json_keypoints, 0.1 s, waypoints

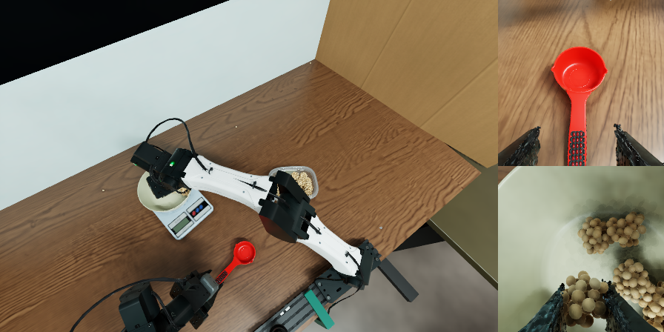R 503 75 106, 40 28 -87, 9 -96 -27, 22. L 188 81 116, 16 -80 -57, -98 -21 2, 37. Camera 138 9 771, 37 -25 -89, -55 -83 1
{"right": {"points": [455.2, 41.3, 210.4, 500.7, 95.3, 111.2, 504.4, 55.1, 99.9]}, "left": {"points": [169.7, 177.5, 184.4, 160.4, 75.0, 116.3, 216.4, 86.7, 115.1]}}

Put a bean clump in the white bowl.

{"right": {"points": [453.1, 41.8, 202.7, 503.0, 91.1, 103.9, 505.4, 58.0, 94.6]}, "left": {"points": [170.6, 177.5, 185.1, 160.2, 75.2, 116.7, 216.7, 86.8, 115.2]}}
